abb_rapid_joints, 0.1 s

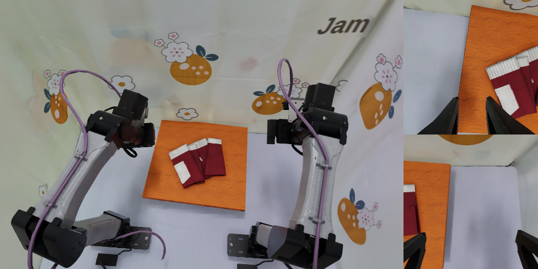R joints -12 75 90 -78 -6 -12, 281 -271 297, 46 2 -89, 3 -100 0, 90. L joints -16 71 73 -68 -3 -23, 267 161 240, 42 -7 -91, 10 -99 12, 26. Camera -116 -30 916, 52 1 -85, 7 -100 2
T_ROB_R: MoveAbsJ [-12.2,75.5,89.8,-77.8,-6.2,-12.1], vmax, fine, tool0;
T_ROB_R: g_MoveTo 89.6;
T_ROB_L: MoveAbsJ [-16.0,70.6,73.1,-67.8,-2.8,-22.9], vmax, fine, tool0;
T_ROB_L: g_MoveTo 26.2;

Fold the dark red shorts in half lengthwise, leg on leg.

T_ROB_L: MoveAbsJ [-30.0,73.8,67.1,-57.1,-10.2,-50.5], vmax, fine, tool0;
T_ROB_L: g_MoveTo 25.9;
